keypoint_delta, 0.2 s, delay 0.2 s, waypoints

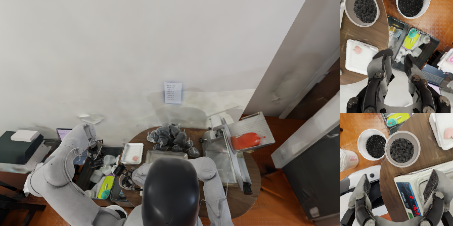R -237 984 350, -51 83 23, 42 0 91, 98. L -434 917 428, 10 96 -25, -92 0 -38, 18. Camera 1214, 2 72 69, 100 -2 0

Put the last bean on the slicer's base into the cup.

done
